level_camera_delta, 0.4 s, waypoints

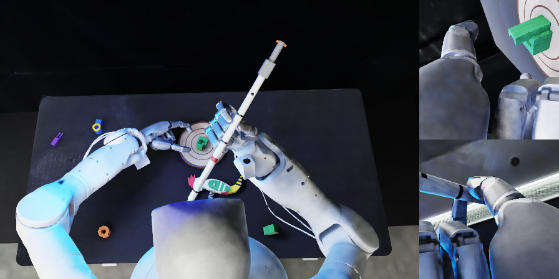R 47 680 301, 3 -90 -43, 89 21 -39, 11, tips -42 -84 197, -42 -103 197, -26 -75 100, -5 -78 94, 13 -85 83. L -84 1145 434, 86 45 -24, 1 46 89, 78, tips -54 54 199, -55 144 199, -25 76 99, -4 79 94, 15 84 84. Camera 1231, -1 93 36, 100 1 0

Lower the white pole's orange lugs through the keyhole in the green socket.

R523495553465479533489t500500500l500500500 L500500500500500500502t500500500i500499500
